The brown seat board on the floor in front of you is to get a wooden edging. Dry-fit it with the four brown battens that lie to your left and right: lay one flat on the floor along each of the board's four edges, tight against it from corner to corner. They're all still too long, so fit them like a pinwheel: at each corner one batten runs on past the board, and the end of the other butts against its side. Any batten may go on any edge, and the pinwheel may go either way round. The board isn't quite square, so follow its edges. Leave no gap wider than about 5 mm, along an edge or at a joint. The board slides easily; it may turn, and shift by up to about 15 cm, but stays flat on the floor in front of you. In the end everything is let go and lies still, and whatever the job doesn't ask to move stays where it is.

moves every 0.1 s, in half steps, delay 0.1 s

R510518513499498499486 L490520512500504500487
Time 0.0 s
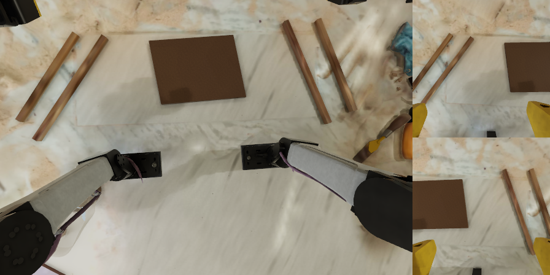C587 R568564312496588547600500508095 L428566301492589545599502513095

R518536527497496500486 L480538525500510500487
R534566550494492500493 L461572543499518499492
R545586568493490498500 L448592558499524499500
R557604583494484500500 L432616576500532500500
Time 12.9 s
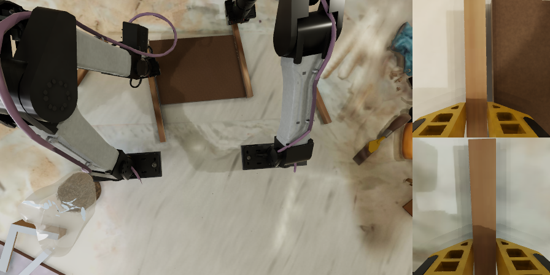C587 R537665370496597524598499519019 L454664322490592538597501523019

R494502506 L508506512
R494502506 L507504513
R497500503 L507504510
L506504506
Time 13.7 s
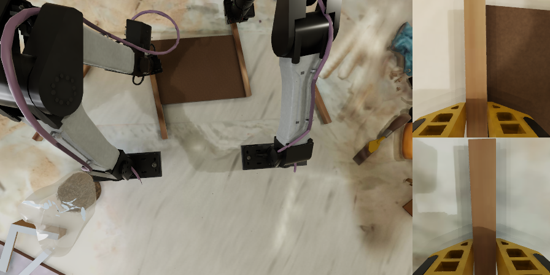C587 R536665371497597525598499519019 L455665325490592539597501523019

L504502499
L504502499
L504502499
L504502499
L504502499
L504502499
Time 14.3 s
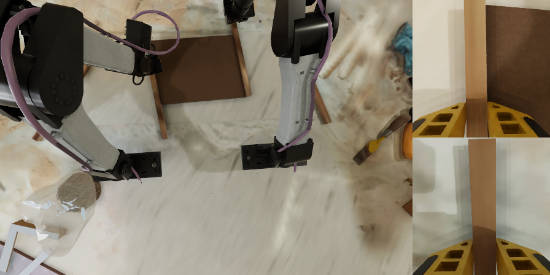C587 R536665371497597525598498519019 L455665325489592539597501523019

L504502499
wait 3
R499502499501500501534 L501502499501500499535
R499502499501500501534 L501500499501500499535
R500502500501500501528 L500500500501500501528
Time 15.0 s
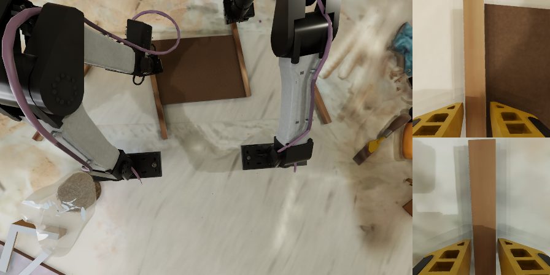C587 R536665371497597525598498518038 L456665325490592539597501523038

L494502497
R506502500 L493502498
R506502500 L490502498
R506502500 L490502498
R506478500501498499528 L490476498500500503529
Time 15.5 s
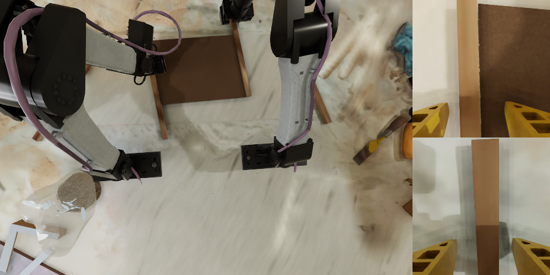C587 R536665371497597525598498518053 L457665325491592539597500522053

R506454500501498499528 L490452498500500503529
R518414499503498500515 L476412504503506503515
R530374502506496500500 L463376516506512503500
R575352506513494502500 L413378530511530503500
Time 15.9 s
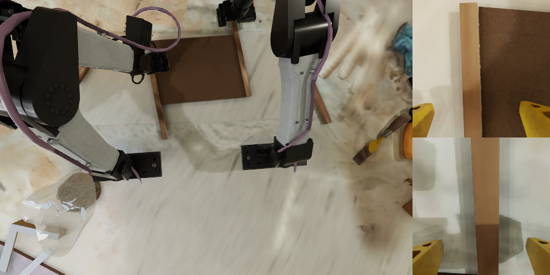C587 R536663369498598521598498518080 L457659325492592539598500521081

R615354501517490503500 L363400536510548504500
R657392485517488503500 L327444518507564507500
R675430472516484502500 L326470509507578507500
R665458462516478502500 L342490499510588504500
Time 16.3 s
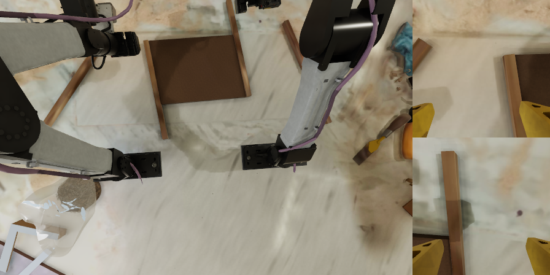C587 R553646367496596527598499518080 L433644332497589546600499508081

R649464463520474503500 L352510495513592502500
R640472461525470503500 L376546480510586499500
R635478459530470505500 L399568469510580496500
R617502460531470504500 L443580469509566495500
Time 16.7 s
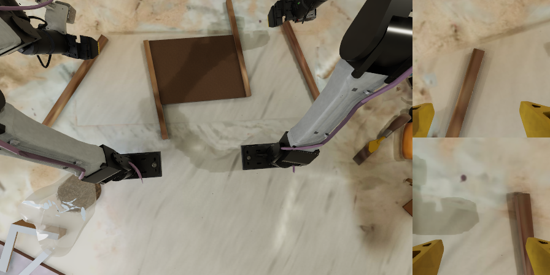C587 R580647357492596527597501523080 L404646334511587549597501476081

R604524464530472502500 L470580474509552495500
R570540480527476499500 L492564480510536496500
R544546494526478498500 L499552487509526497500
R521550508521480499500 L500536494510516499500
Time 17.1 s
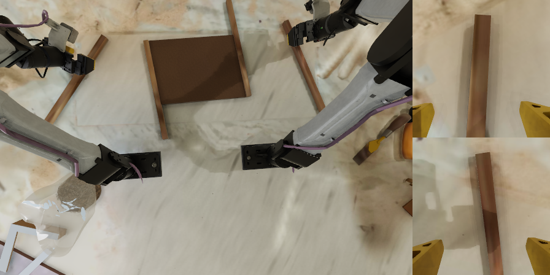C587 R597653348489594533596501528080 L398660330524586545590498456081

R510556504514484500500 L493528498508510500500
R507546504511490500500 L490518498507506499500
R508532503510494499500 L492514497507504499500
R510520504508496500500 L492508494506502497500
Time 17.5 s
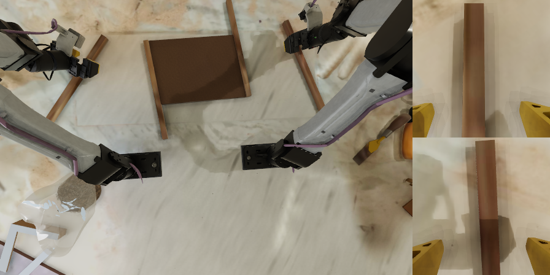C587 R597661348487592536594500534080 L399665330526585546588499452081

R508516503508496500500 L493504493
R508510500507496502500 L495502491
R507506499507496502500 L496502490
R506504497504496502500 L497504489
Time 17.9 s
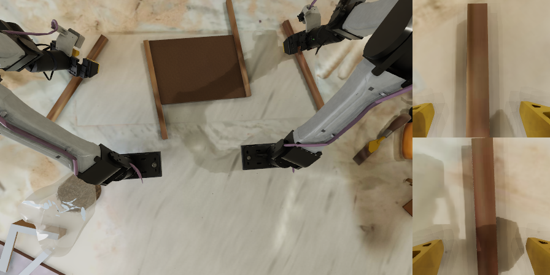C587 R598663349487592538594499535080 L398665331525585547587501451081

R504504496 L497502489
R503504494 L497502489
R503504494 L497504489
R503504494 L497504489
R503504494 L497504489
R503504494 L497504489
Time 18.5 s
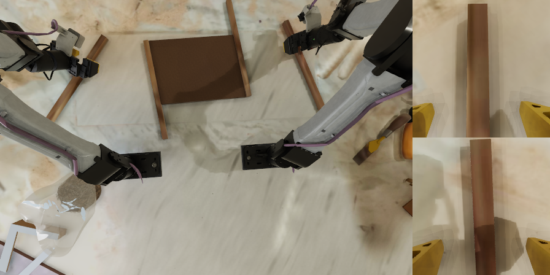C587 R598663349487591539594498535080 L398665331525585547587501451081

R503504494 L497504489
R502504496 L497502489
R499504499 L500502492
L506502494
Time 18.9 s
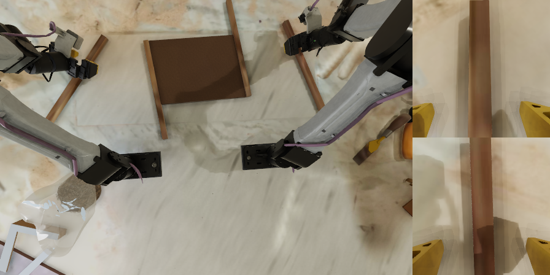C587 R599664348486591539593499536080 L397665330526584548587500452081

L507502496
L507502496
L506502494
L506502494
L506502494
L506502494
L506502494
L506502494
L506502494
L506502494
L504502496
L503502497
hold
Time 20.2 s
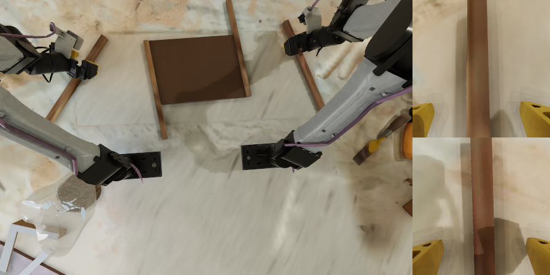C587 R599664348486591539593499536080 L397666330527584548587500451081

hold
R500500500500500500479 L501500499500500500478
R500500500500500500479 L501500499500500500478
R500500500500500500488 L500500500500500500488
hold
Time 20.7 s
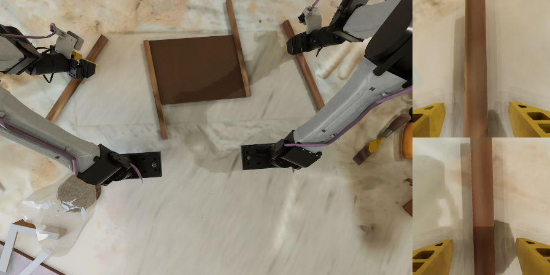C587 R599664348486591539593499536060 L398666329527584548587500451060

hold
hold
R500500500500500500460 L500498503500500500460
R500500500500500500460 L499498501500500500460
R500500500500500500460 L499498501500500500460
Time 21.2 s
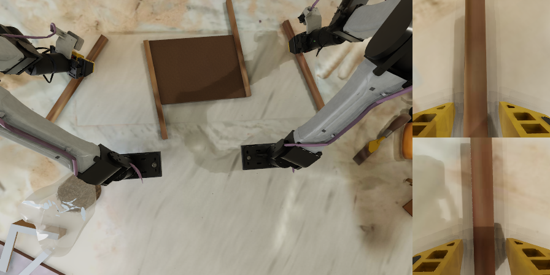C587 R599664348486591539593499536031 L398666329527584548587500451031

R500500500500500500479 L498498504501500501479
R500500500500500500482 L498498504501500501480
R500500500500500500482 L497498503501500501480
R500500500500500500482
R500476500 L499474501
R500452500 L499450501
R476420498500494500490 L512416516501506501490
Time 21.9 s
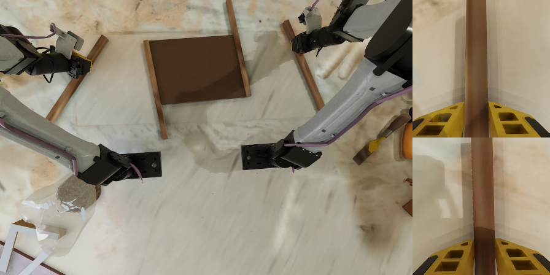C587 R598664348486591539593499536019 L398666329528584547587499451021

R455388499500488500490 L525382532503512503490
R407384498503476497490 L558380572506528506490
R359396497506462497490 L592394603508542506490
R327430475501452499490 L630428608507552504490
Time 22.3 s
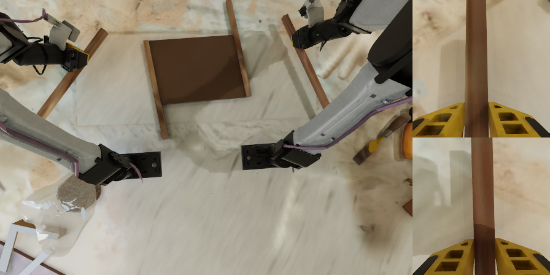C587 R591653348483591538591499542019 L403655334531584544583498445021

R321454460499450499490 L648458591501552501490
R334464448500450497490 L652488570496550498490
R343462442503450497490 L650506559493548498490
R349462434506448497490 L652510552494548500490
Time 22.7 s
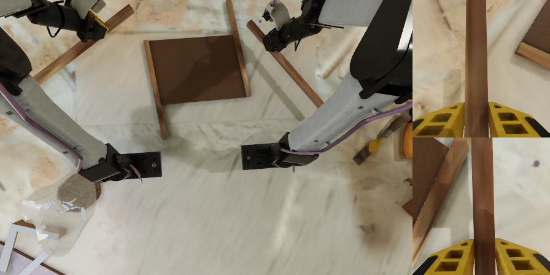C587 R561650340473592528575502566019 L427648351542583537564502423021

R353464427509446497490 L654504549497548500490
R361470415510444499490 L659504542500546500490
R366474409510444499490 L662506534500544500490
R377478399511444500490 L664516521499540501490
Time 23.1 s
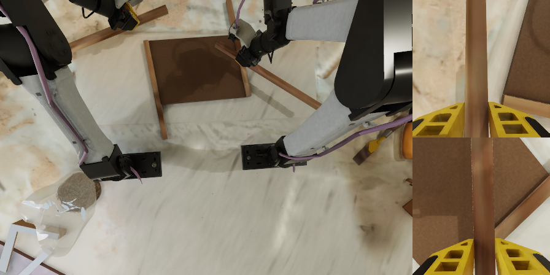C587 R536650325467593517552503585019 L453651359550583523541501409021

R382482394513442502490 L662524514499538501490
R392490384511440503490 L648530505499532501490
R398496379511440503490 L636534500500526500490
R411506389511444503490 L608534500500518500490
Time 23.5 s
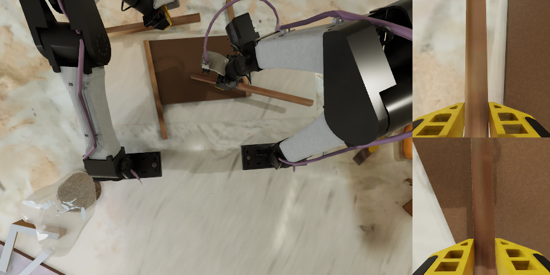C587 R518651303464593505522503598019 L480656361554583511521500402021

R422512398510450504490 L586532501500512500490
R434520430511462506490 L562524507
R442526453511472506490 L548518510
R452530479510484504490 L532508514
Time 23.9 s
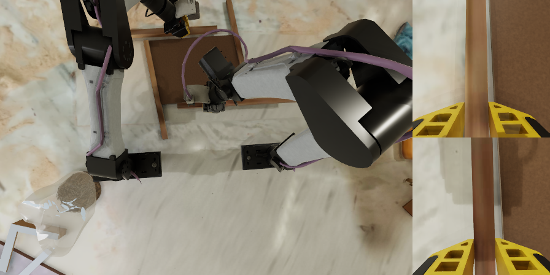C587 R506656285463593496494503600019 L494664358555584504511497401021

R462532492507494504490 L524502516506496500490
R472520508507500504490 L515496519506496500490
R477512514508502503490 L514494514506498500490
R483500514507502502490 L512496513
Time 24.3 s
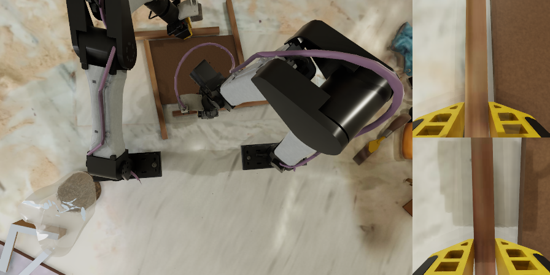C587 R501662282462592494488502599019 L495665358555584505513497401021

R486496511507502502490 L511496512
R490494512506502500490 L511496512
R491494511 L511494512
R493494510 L511494512
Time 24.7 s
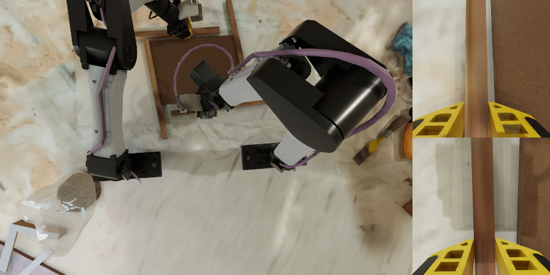C587 R500662282461592495488501599019 L495665359555583505513497401021

R493494510 L511494512
R493494510 L511494512
R493494510 L511494512
R493494510 L510494510
R493494510 L507496507
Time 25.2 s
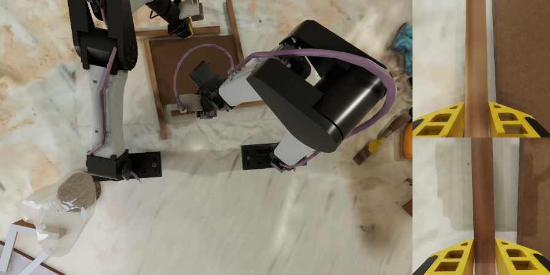C587 R500662282461592495489501599019 L496665359555583505513498401021

R496494510 L503498506
R498496504 L500498506
L500498506
L501498504
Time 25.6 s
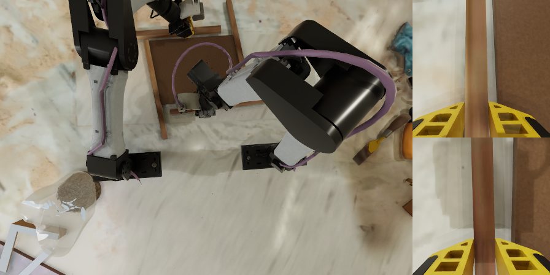C587 R499662283461592497489499599019 L497665359555583506513498401021

L500498506
L500498506
L501498504
L500498506
L501498504
L501498504
L501498504
L500498506
L501498504
L501498504
L500498503
L500498503
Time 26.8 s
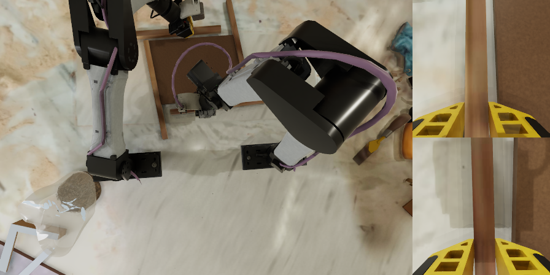C587 R499662283462592497489499599019 L497665360555583506513498401021

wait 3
R490504507500502503490 L511500500
R480506514 L521500496
R471506519500504506490 L530502494
R463510525500504506490 L533502491
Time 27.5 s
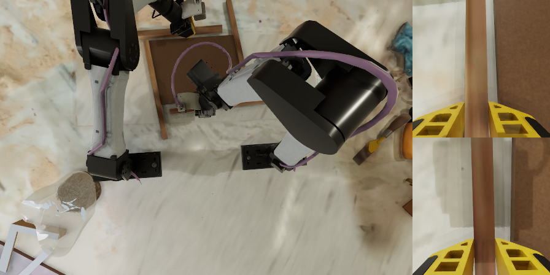C587 R499661284461592498490498599019 L499665360555583506513499401021

R467514520498504504490 L530504491
R473516515 L523504492
R478514512 L516500496
R481512509 L511500497
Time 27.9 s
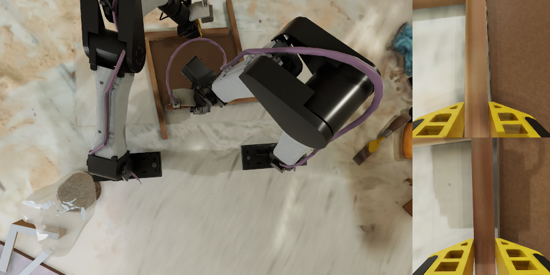C587 R494661287459591499491497600019 L505665358555583506512499401021

R484512507497502503490 L510500496
R487514504 L510500496
R489514505 L511500495
R487514507 L510498496
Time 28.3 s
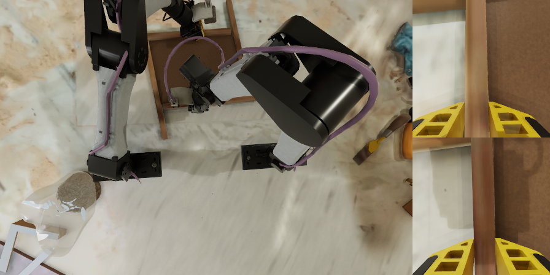C587 R493661287459591499492497600019 L507666358555583506513499401021

R487512507 L507498496
R490512504 L504498496
R491512503 L502498496
R491510503 L502496496
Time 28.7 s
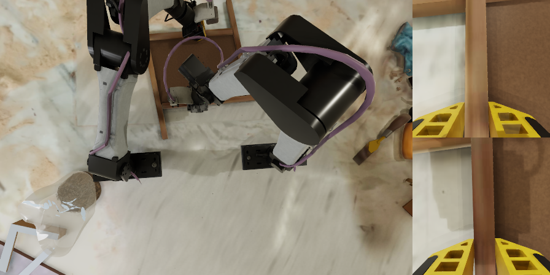C587 R493662288459591499492497600019 L508666358555583506513499401021

R491510503 L500496497
R491510503 L499496496
R491512503 L499496496
R491512503 L499496496
R491508503 L499496496
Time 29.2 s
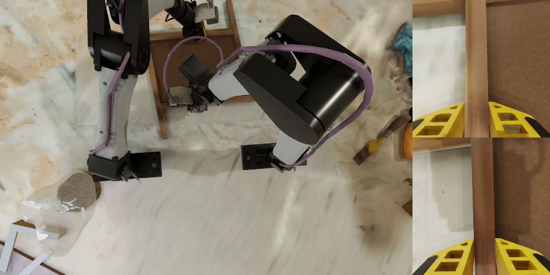C587 R492662288459591499492498600019 L508666358555584507513499401021

R491506503 L499496496
R491506503 L500494497
R491506503 L500494497
R493506501 L500494497
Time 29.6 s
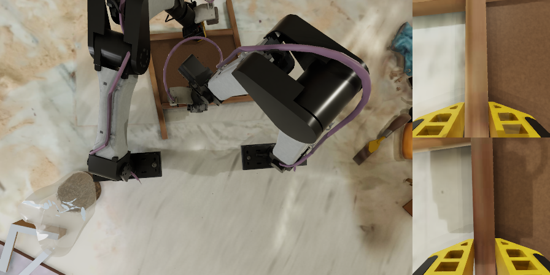C587 R492662288459591499492498600019 L508666358554584507513500401021

R491506503 L500492497
R494504503 L500494497
R494502503 L500494497
R494502503 L500494497
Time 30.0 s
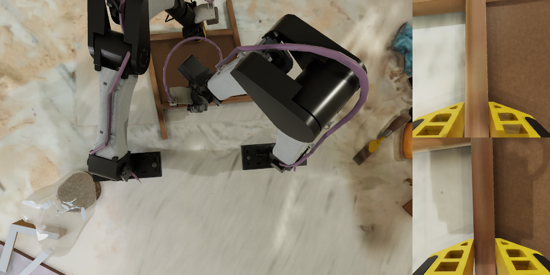C587 R492663288459591498492498600019 L508666358554584507513500401021

R494502503 L500492497
R494502503 L500494497
R494502503 L500494497
R496502501 L500494497
R497500503 L500494497
L500494497
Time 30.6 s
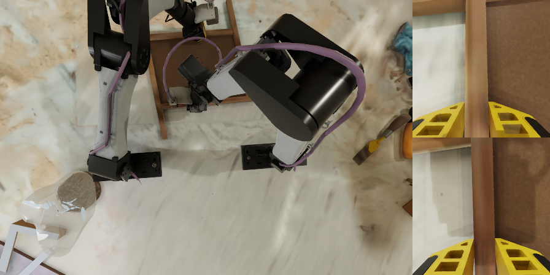C587 R492663288459591498492499600019 L508666358554584507513500401021

L500494497
L500494497
L500494497
L500494497
R497500503 L501494499
R497500503 L503492500
R497500503 L504494499
R497498503 L504494499
R497498503500500500534 L503494500501498499533
R499498501500500500534 L504494499501498499533
R499500501500500500528 L503492500501500499527
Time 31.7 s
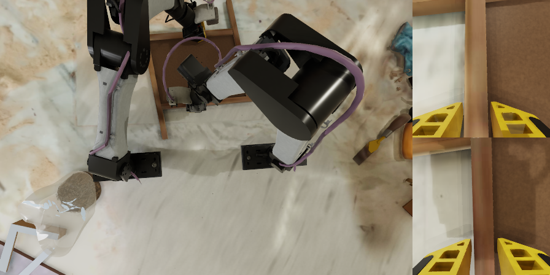C587 R491663288458591498492499600038 L508666357554584507514499401039

R506504494 L504490507
R509504492 L503490509
R509506492 L504490510
R509506492 L504490510
R509482492497500497540 L504464510504500499540
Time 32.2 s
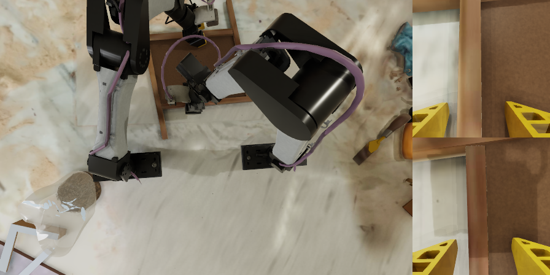C587 R490662289457590499492497600053 L508667356554584506514498401053

R510458490497500497540 L504438510504500499540
R516416499497504497523 L487400510504496499523
R521380510499508499500 L470370512506492500500
R553370538499524499500 L421364509507480499500
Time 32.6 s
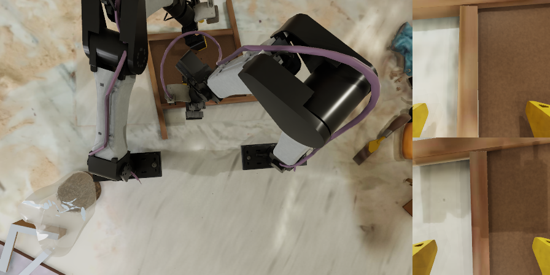C587 R490656289457590499492497600093 L508660355554584505514497401093

R589382556493538496500 L373376505506470500500
R630414564487552493500 L328408496503458503500
R646436560486558491500 L311432495503452503500
R643450546486556494500 L315450480504452504500
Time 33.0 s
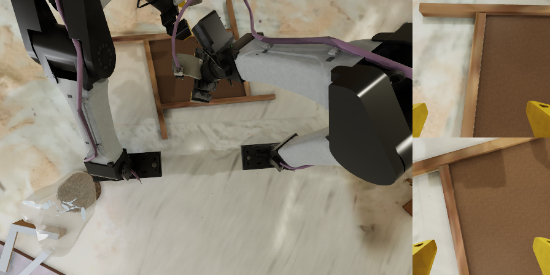C587 R501637303455588511514494599094 L490641353553584513529497404094

R634456536487554495500 L325452473506452506500
R614462521489546497500 L344454469508456506500
R596468511490538498500 L356452471511458506500
R572474500493528498500 L382460475511464506500
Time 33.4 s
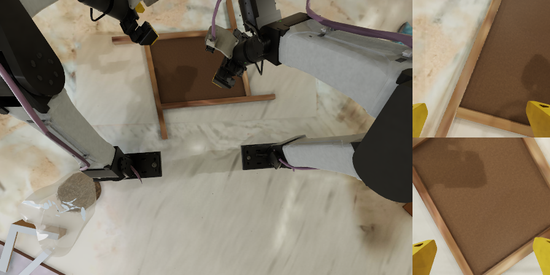C587 R522630312460589521542497591094 L462635344547585524552495415094

R555478497496522498500 L402468478508470506500
R537482492496516498500 L425476485507476504500
R530486491496512498500 L441482490506482506500
R520490489496508498500 L455486496506486506500
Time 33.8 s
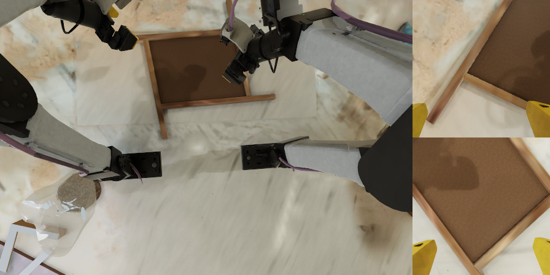C587 R530628314462589524551498586094 L448630338542585532565497424094

R514490489 L466488502506490506500
R509488489 L473490506507492504500
R507488490 L477492511507494504500
R509488492 L480492514507496504500
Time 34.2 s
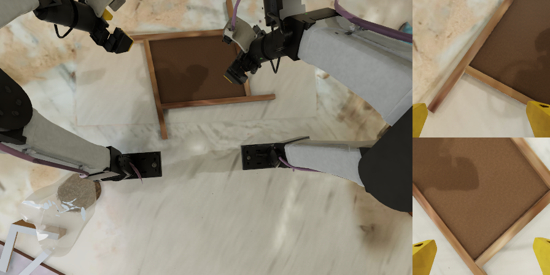C587 R531628314463590524553499585094 L445629336540585533567497426094

R509488492 L481492515507496504500
R509488492 L481492515507496504500
R509488492 L481492515507496504500
R509488492 L481492515507496504500
R507488493 L481492515507496504500
R507492493 L484492512506496503500
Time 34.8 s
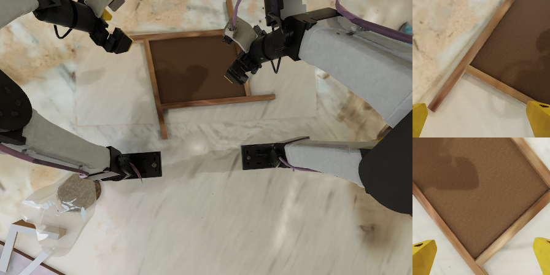C587 R531627313463590524553499585094 L445629336540585534568497427094

R506498494 L488492511
R504500496 L494492508
R504500496 L496492507
R503500497 L497492506
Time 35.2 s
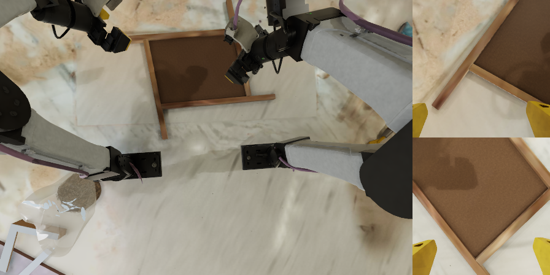C587 R531626313463590524554499584094 L443629337539585535569499428094

R503500497 L497492506
L497494506
L497494506
R503500497 L497494506
R503500497 L497494506
L497494506
L497494506
L497494506
L497494506
L497494506
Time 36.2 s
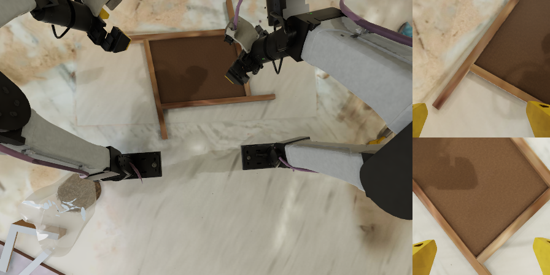C587 R532626313463590524554500584094 L443629337539585535569499428094

L497494506
L497494506
L498496504
hold
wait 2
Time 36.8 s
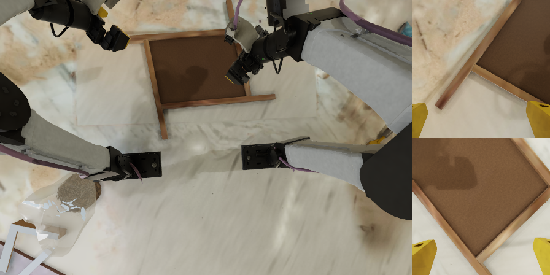C587 R532626313464590524554499584094 L443628337538585536569500428094

hold
hold
hold
hold
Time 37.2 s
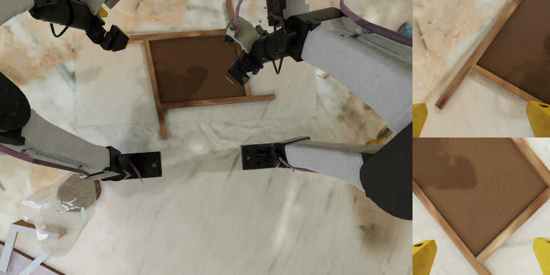C587 R532626313464590524554499584094 L443628337538585536569500428094

hold
hold
hold
hold
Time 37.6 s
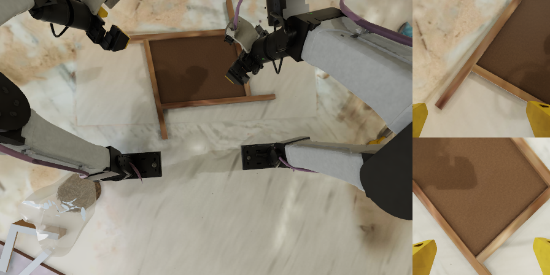C587 R532626313464590524554499584094 L443628337538585536569500428094

hold
hold
